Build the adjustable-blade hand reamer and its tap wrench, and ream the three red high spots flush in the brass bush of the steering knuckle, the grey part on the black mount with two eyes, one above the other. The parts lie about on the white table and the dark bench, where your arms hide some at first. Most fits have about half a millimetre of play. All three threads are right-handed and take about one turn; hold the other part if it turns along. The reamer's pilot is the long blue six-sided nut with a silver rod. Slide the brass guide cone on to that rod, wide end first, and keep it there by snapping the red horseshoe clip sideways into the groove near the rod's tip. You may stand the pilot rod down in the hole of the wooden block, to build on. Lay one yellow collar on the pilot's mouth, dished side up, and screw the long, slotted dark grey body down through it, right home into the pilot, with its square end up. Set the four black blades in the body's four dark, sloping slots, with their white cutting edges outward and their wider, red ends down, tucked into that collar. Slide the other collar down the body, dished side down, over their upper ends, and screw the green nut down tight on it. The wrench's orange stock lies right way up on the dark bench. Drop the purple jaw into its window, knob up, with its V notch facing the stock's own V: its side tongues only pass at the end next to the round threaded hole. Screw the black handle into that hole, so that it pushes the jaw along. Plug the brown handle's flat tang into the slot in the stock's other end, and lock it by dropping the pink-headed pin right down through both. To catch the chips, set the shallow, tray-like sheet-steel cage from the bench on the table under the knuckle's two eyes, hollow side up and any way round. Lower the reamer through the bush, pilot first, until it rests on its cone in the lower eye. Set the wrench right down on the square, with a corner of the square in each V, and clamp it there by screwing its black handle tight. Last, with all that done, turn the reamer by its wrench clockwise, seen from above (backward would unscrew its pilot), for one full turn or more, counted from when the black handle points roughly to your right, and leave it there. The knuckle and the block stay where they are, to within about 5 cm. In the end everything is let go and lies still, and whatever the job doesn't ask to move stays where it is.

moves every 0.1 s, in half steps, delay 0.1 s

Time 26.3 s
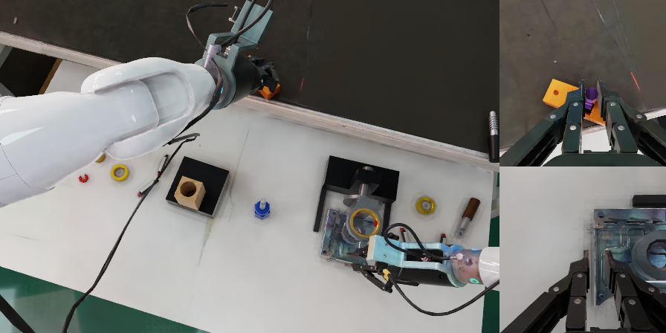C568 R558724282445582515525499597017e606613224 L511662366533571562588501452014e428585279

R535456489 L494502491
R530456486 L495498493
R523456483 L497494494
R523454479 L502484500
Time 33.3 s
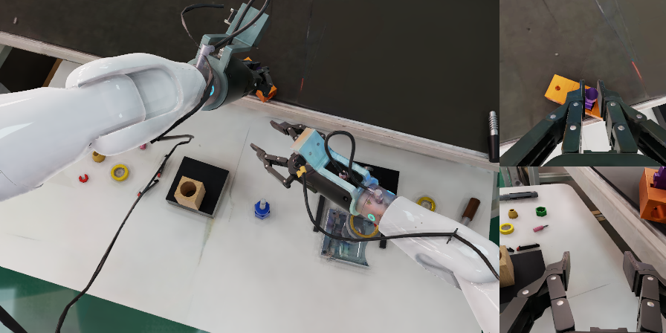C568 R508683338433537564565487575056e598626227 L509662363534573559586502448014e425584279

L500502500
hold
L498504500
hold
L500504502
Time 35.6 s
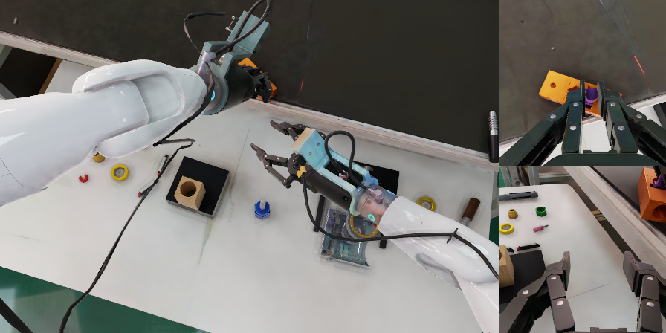C568 R508683338433537564565487575056e598626227 L509667363534574558585502448014e425586279

hold
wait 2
L500502498500500500516
L500502498500500500516
L500500498500500500513
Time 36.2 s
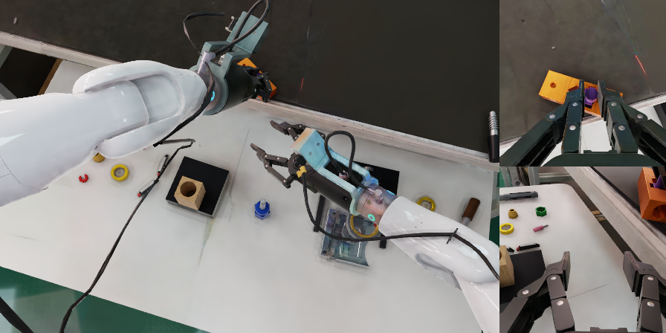C568 R508683338433537564565487575056e598626227 L509667363534574558585502448020e425587279

hold
hold
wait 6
R499470492492496500500 L494488491498500500500
R497442482486490499500 L488478482494502501500
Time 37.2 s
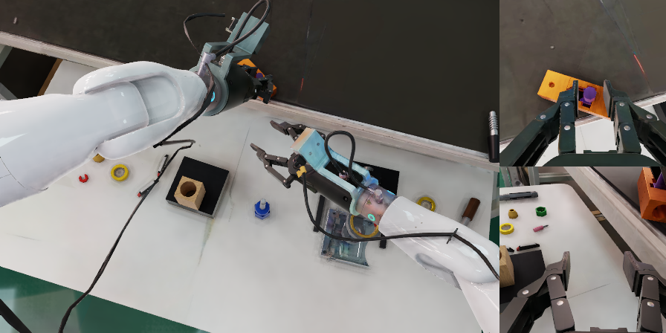C568 R508683338433539563565489576056e599625227 L509667363534574558585502448028e425586279

R503442495495492497500 L493480487
R508446499491494496500 L484478483494498501532
R501444486480494494500 L474474470490500502532
R504440501493496495500 L482474479494500501522
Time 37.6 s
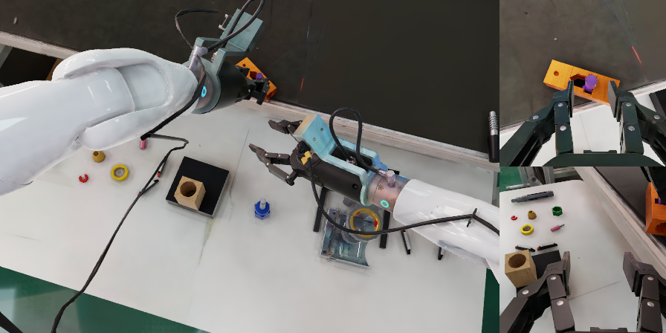C568 R508673335430546555561498579056e601610232 L506663359533577555585501447046e423582278

R504454511497500493500 L466488480492496501506
R506476509486504492500 L447496469488496502500
R501464518492502491500 L448494475488494502500
R505476526494506491500 L450496475488494502500
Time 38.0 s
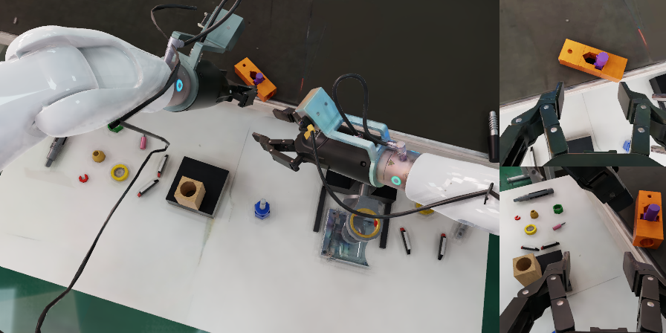C568 R509665337433553552562501578056e600595237 L497660354531581550586499450060e419578276

R508490529494512491500 L444496472488494502500
R509488535496512491500 L436498473488492502500
R506490531498510490500 L444498474490492502500
R506494529499510492500 L453498476492492501500
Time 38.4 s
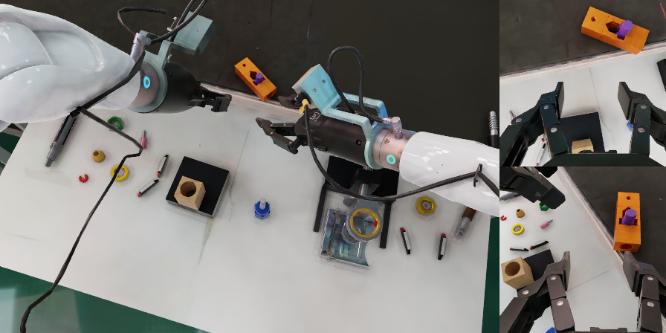C568 R512663343441560555569502572056e596585242 L486660348527585545589496454060e414576274

R502496524499508494500 L462498481492494501500
R501496518499506496500 L468498484494496501500
R503496516501504496500 L475498488496496501500
R502498512499504496500 L482500489
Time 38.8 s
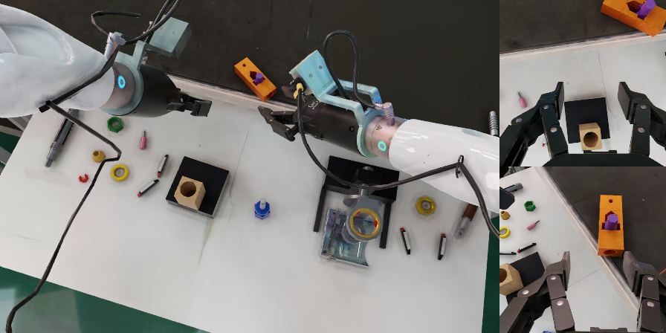C568 R513663347447563557573500568056e591579245 L477660345524587542591496458060e410574272

R500500510 L486498490496498499500
R500498512500504498500 L486498490
R502500510500506498500 L489498494498498500500
R500498508 L489498494
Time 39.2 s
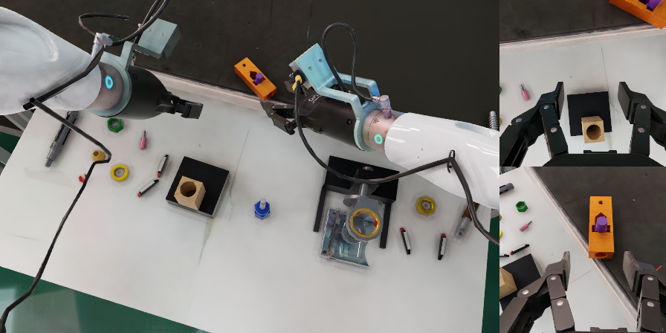C568 R514663350450564559576499565056e589576246 L474660343523588541591495460060e408574271

R500498508500502498500 L490498492498498500500
R501500506 L491500494
L497500496
Le499490496
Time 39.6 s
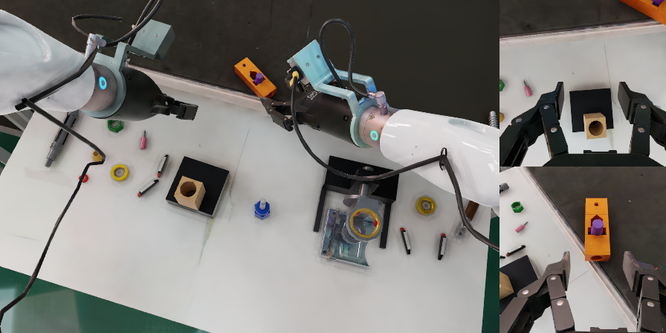C568 R514663351452565559577499564056e587575247 L472660342522589540592495461060e407574270

Le500490498
L504498499
hold
hold
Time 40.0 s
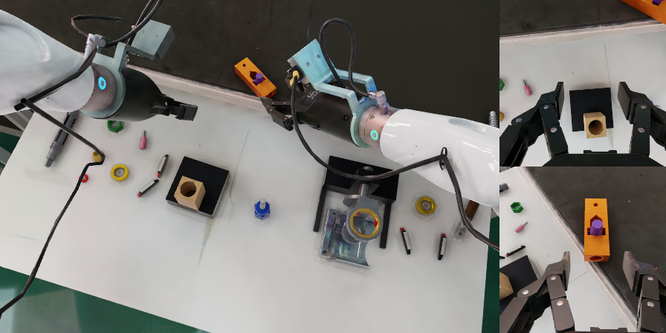C568 R514663351452565559577499564056e587575247 L472660342522589540592495461060e407573270

hold
R494508509
R487516519502502500500
R481526520
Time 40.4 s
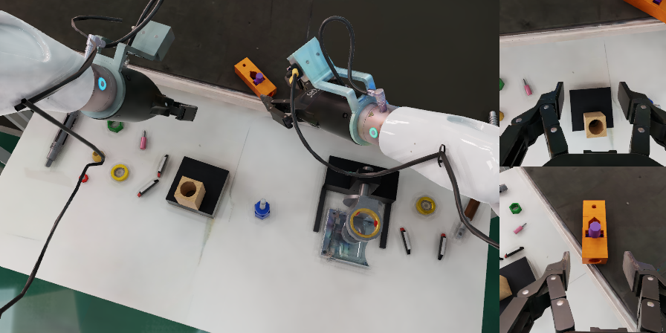C568 R514663353452564560577498563056e586576248 L472660342522589540592495461060e407573270

R481526518
R486520513
R487518508
R489516508
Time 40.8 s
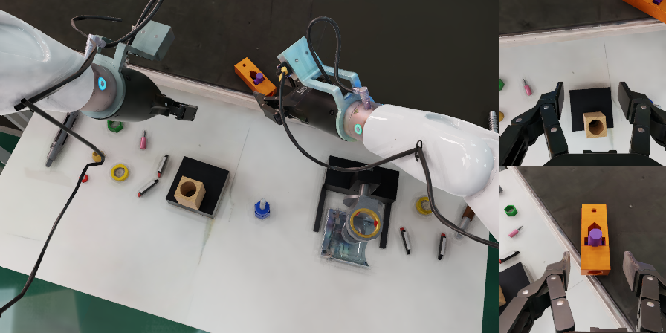C568 R511667357453564561578498563056e582579251 L472660342522589540592495461060e407573270

R489512508
R491512506
R494508503
R493510503
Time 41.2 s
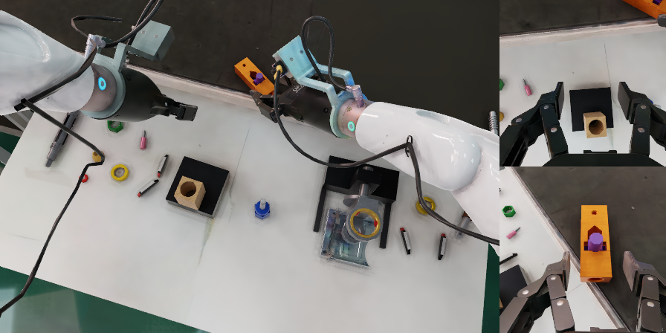C568 R509669358453564561578498563056e580582252 L472660342522589540592495461060e407573270

R491510508
R493510503
R496506499
hold
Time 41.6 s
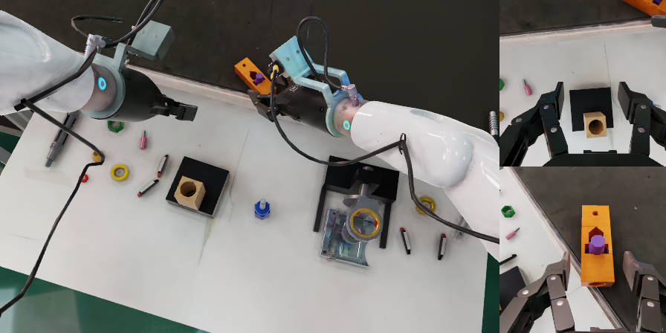C568 R508670359453564560578498563056e579583253 L472660342522589540592495461060e407573270

hold
hold
R500502500500500500460
R500502500500500500460
R500500500500500500460
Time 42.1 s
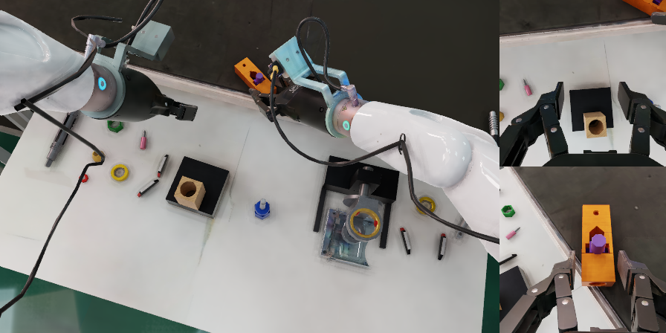C568 R508671359453564560578498563038e579583253 L472660342522589540592495461060e407573270

R500500500500500500469
R500500500500500500469
R500500500500500500469
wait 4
R500486498 L501490484498512498500
R499470494500498500490 L500482469496522499500
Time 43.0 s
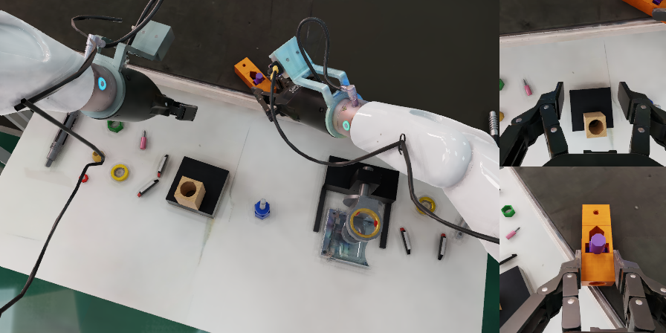C568 R508671359453564560578498563032e579583253 L472660341523589539591495459060e407573270

R493460473498488498490 L499474462495526497500
R491458451498480498490 L500474455495530497500
R491466441498478500490 L498476458497526496500
R492472436498476500490 L499478464499522496500
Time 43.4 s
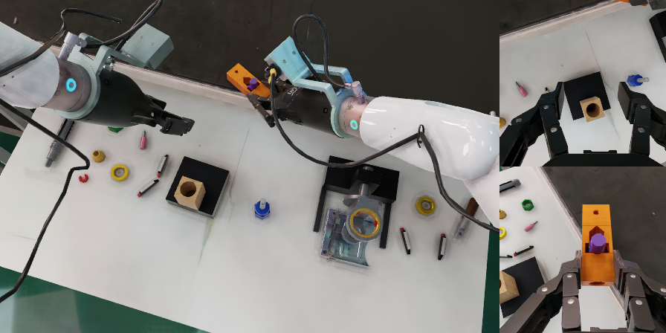C568 R505664351447566554570498571032e582580251 L472655333532589531580493440060e402572267

R492476434496476501490 L500480465499522496500e480486481
R492476436498478502490 L500480467499522494500e480486481
R492474438500478502490 L500480469499522494500
R491478443498480502490 L499484472499520494500
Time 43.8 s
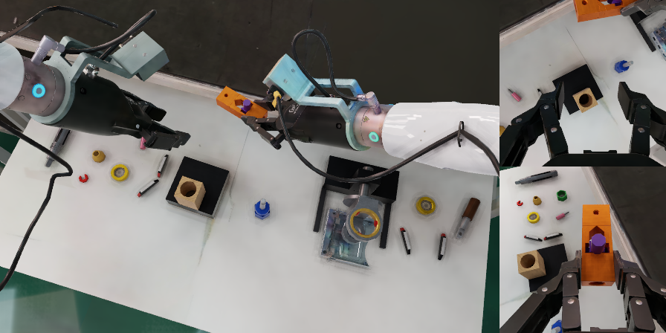C568 R503660337438566542555499583032e588580248 L473651325540588525567491427060e398571264

R489478443500478502490 L505488473501520494500
R490478439502476502490 L509492472501522494500
R493482440500480502490 L509496472501520496500e492494491
R499490439498482502490 L512500475501518496500e492492491
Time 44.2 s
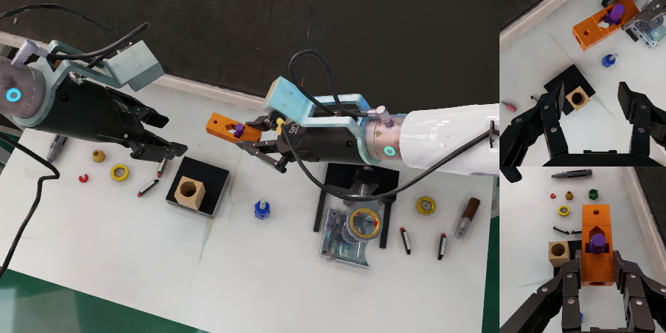C568 R500656324432566531540499592032e591580245 L474649319546586519554489416060e396572262

R502496433499480504490e522522486 L516500479501520494500
R505500428499478504490e522526486 L518502478501520494500
R509504460498488500490 L509504484499510496500
R511506461498490502490 L511502484501512496500
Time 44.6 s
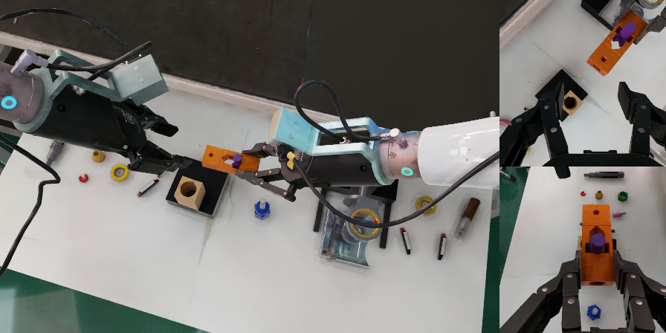C568 R500656311427565520526500597032e594583243 L477648315552584513541489410060e395572262

R510504443499484504490 L516502479503522495500e498500498
R510510437496484503490 L518504476501520494500e500496500
R508504454498488502490 L522502476502522491500
R507502462498490502490 L525502469506528491500
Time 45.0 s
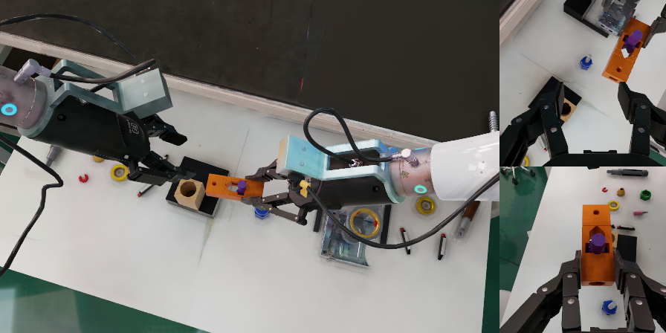C568 R502657300424564512516501599032e596585241 L481649310557582507527490404060e395573262

R504500477 L526506465504528489500
R501498496 L524504467504526489500
R498496502 L518504474502520491500
R498496502 L514502479503516493500
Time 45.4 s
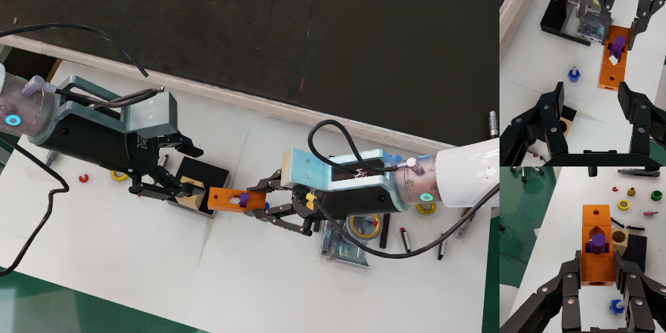C568 R502658296423564508512502599032e597586241 L485649303563577499506494400060e394576263

R500496502 L513502483503514493500e502496502
L511502484503512493500e502494500
L510500490501508496500
L508500490501508496500
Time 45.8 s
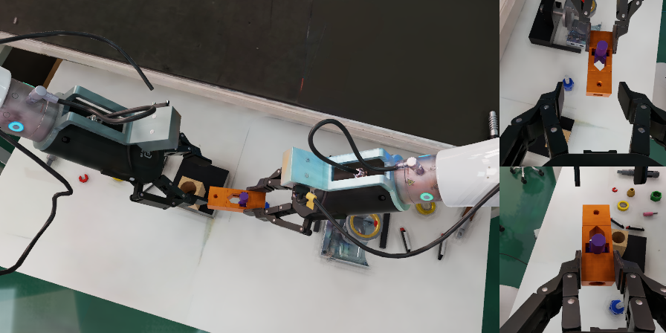C568 R502658296423564508512502599032e597586241 L488650300566575495496496400060e395577263

L508504488501510496500
L510502486501510496500
L508502490502508498500
L503500495
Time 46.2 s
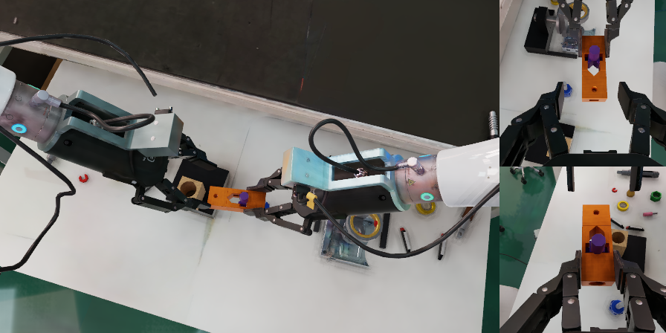C568 R502657297423563508512502599032e597586241 L490650298568573492489499401060e395578264

Le500490498
Le500490498
hold
hold
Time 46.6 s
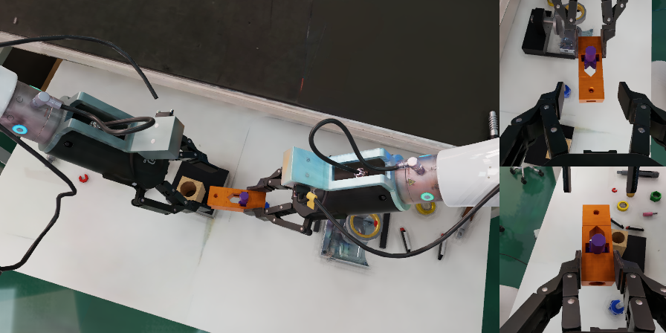C568 R502657297423563508512502599032e597586241 L490650297568573491488499401060e396577264

hold
hold
hold
hold
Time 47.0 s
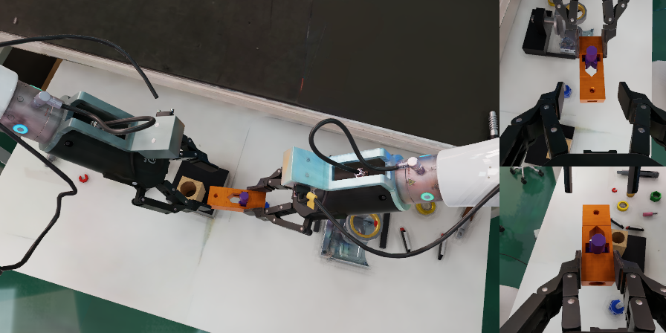C568 R502657297423563508512502599032e597586241 L490650297568573491488499401060e396577264

hold
L510508498500498500492
L520518496500498500492
L521524494500498500494
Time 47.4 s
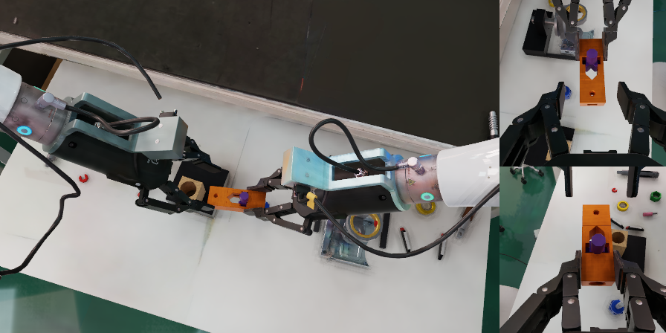C568 R502657297423563508512502599032e597586241 L492651297568573491489499401056e396578264

L517524495
L514520497
L510518498
L510516498
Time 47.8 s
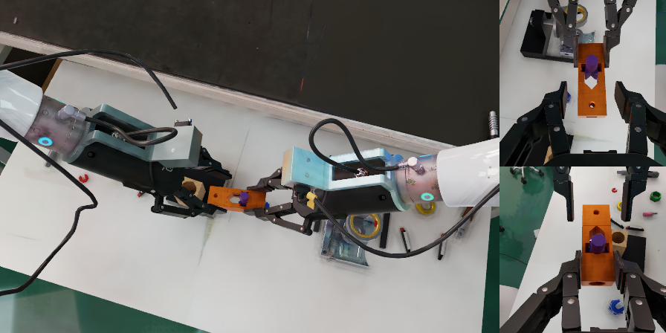C568 R502657297423563508512502599032e597586241 L495654296568572492489499401053e395579264

L510514498
L506512499
L506512497
L507514497
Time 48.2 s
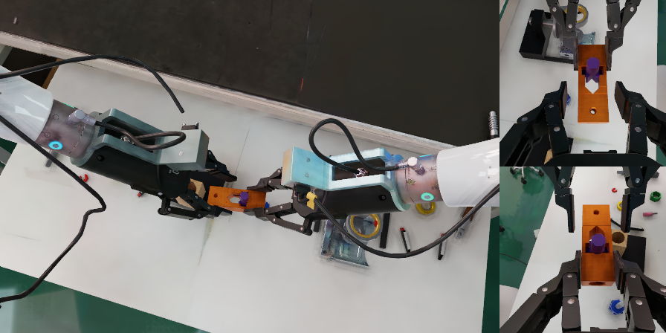C568 R502657297423563508512502599032e597586241 L497656296568572492490499401053e395580265

L506510499
L502506500e505492503
hold
L500500500500500500460
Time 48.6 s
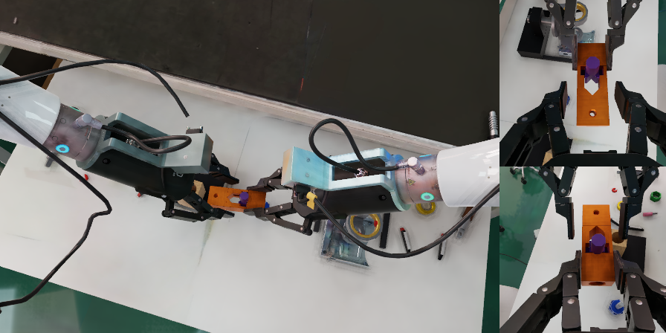C568 R502657297423563508512502599032e597586241 L498658296568573492490498401053e396580265

L500500500500500500460
L500500500500500500460
L500500500500500500468
L500500500500500500468
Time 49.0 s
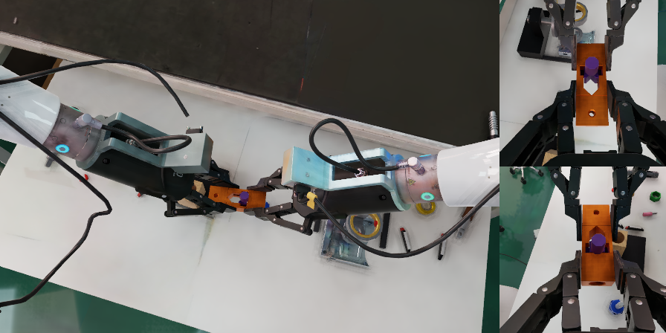C568 R502657297423563509512502599032e597586241 L498658296568573491490498401032e396579265

L500500500500500500468
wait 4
R500500498500500500516
R500500498500500500516
R500500500500500500514
hold
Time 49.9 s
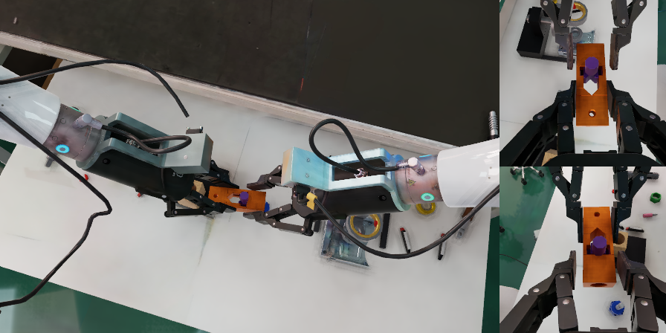C568 R502657296423563508512501599045e597586240 L498658296568573491490498401032e396579265

hold
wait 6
R514490497
R528478497
R543468500500502502500
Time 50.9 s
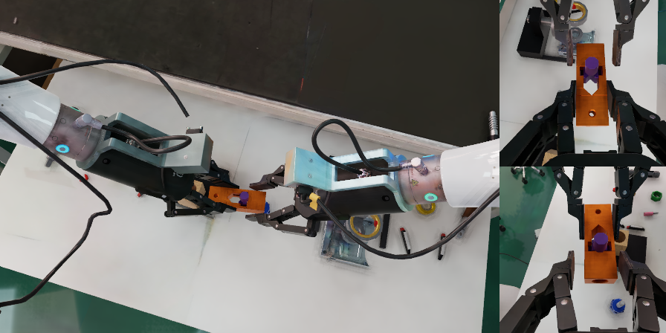C568 R504656296423564508512502599047e598586240 L498658296568573491490498401032e396579265

R547464501501504504500
R560480505504512509500
R569494511505518515500
R548504507500514510500
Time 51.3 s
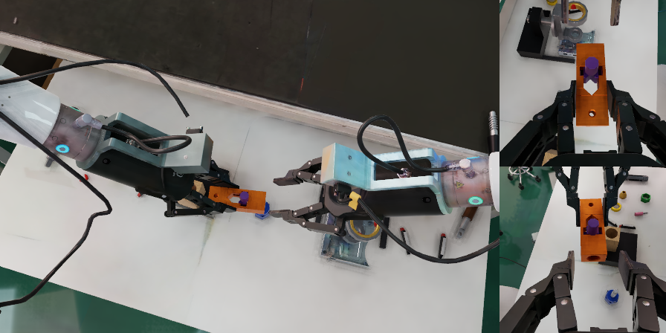C568 R514651296421560513517500599047e603586234 L498658296568573491490498401032e396579265

R546508508502516512500
R555506510507520517500
R563516510503522516500
R561512511505524515500
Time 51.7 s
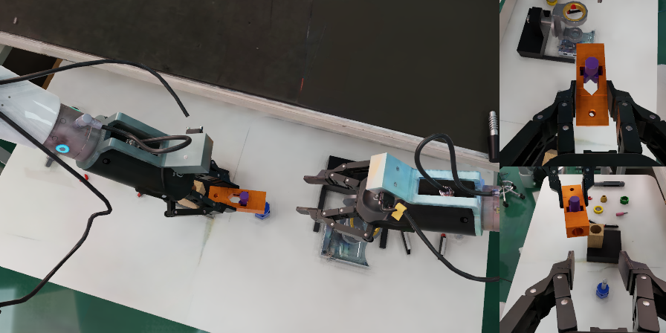C568 R525653298418552524528499596047e610593224 L498658296568573491490498401032e396579265

R568512514507528517500
R561514509504524511500
R560516507504524511500
R563510512511526514500
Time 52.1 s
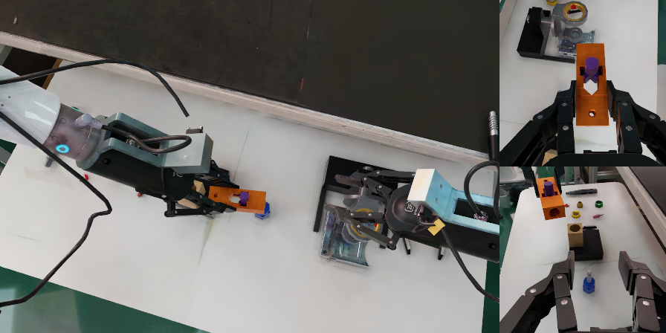C568 R537655301419542540543498590047e616599211 L498658296568573491490498401032e396579265

R558516507506522511500
R556516506504524511500 L495500497500502500490
R565512512508528513500 L492502491500506500490
R558518505504522509500 L494502491
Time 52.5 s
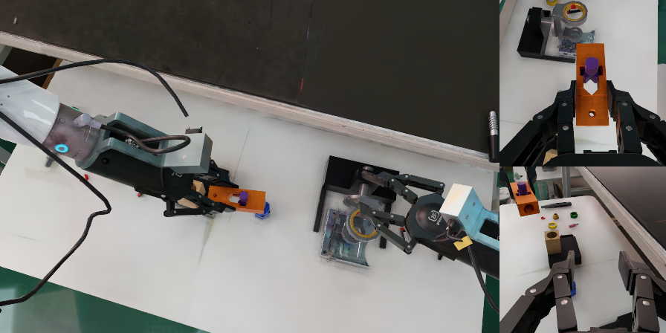C568 R548657303423531556558496581047e618604200 L497658296568573491489499401032e396579265

R556518506505524507500 L493502487500504500490
R565512512510530508500 L491500485500506498490
R547516503501520508500 L492502489
R547516503503520507500 L494502491500502500490
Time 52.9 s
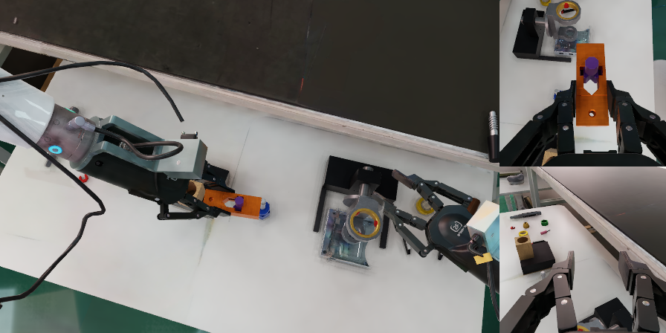C568 R560660305433524570571495570047e619608191 L496658294568573489485499401032e396580265

R561508511512528508500 L493500487500504500490
R551520503503524507500 L492500491
R551522503501524508500 L490502488500506498490
R565512510507528507500 L486502480501510496490
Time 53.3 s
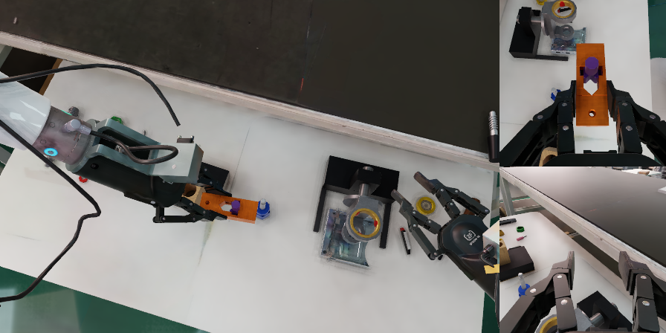C568 R570662307444517581582494557047e618611186 L494658292568573488482500402032e395580264

R552518504503522506500 L486502482500506498490
R548518505503524507500e489530474 L487502484500506498490
R561514511507530507500e484540470 L486502482500508498490
R547526501503524507500 L489502484498506498490
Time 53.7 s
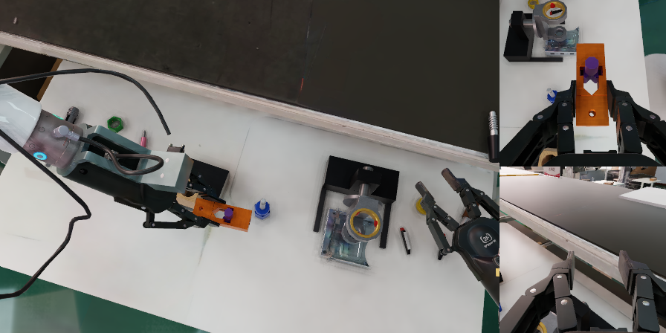C568 R582662309460510591591493541047e617615181 L491659289568572485477501403032e394581263

R545526502503522507500 L489500484500506498490
R561514509505528505500 L486502480500508498490e495492495
R550516507503524506500 L486502482500506498490e497490496
R550518505503524507500 L490500488500504500490
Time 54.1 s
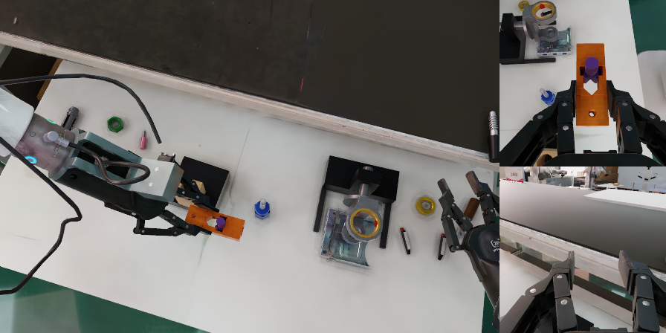C568 R593666311477505597597495524047e614622177 L488659286568571481472502404032e393581263

R561516509505528505500 L494500489
R544516506501520506500 L496502491500504498490
R533514504501518506500 L495502493
R540508507503518504500 L495502493
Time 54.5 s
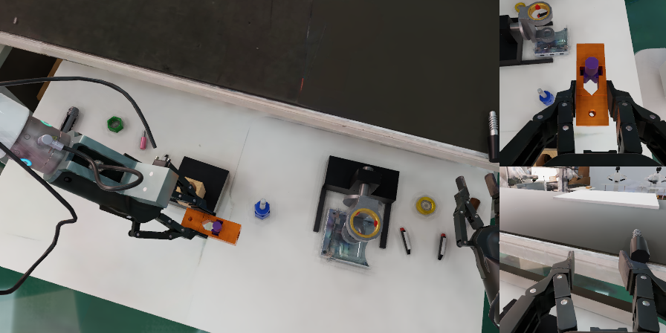C568 R604668312493502600600497508047e611628175 L487659284568571480470503405032e393581262

R536512505501516506500 L497500493
R531510504501514504500 L496500491498504500490e504490501
R523508504501512504500 L499500492e507488503
R513506502500508502500 L499500496
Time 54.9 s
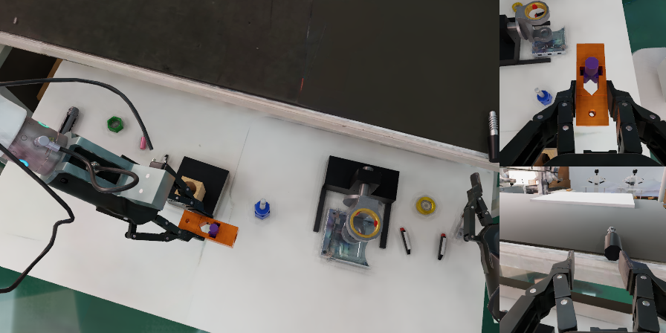C568 R611670313504501600600498497047e608632174 L486659284568570479468502405032e393580262

R511504502501506504500 L499500496
R513504502500506502500 L497500494500502498490
R514506501500506502500 L497500493
R514506501500506502500 L497500493
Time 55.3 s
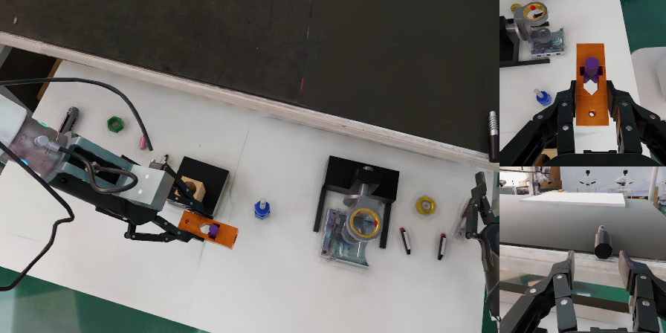C568 R613670314508501600600499492047e607634174 L486659283568570479467503405032e393580262

R517506503500506502500 L497500493
R513504502 L499500492
R504502501 L499500496e504488501
Le504488501
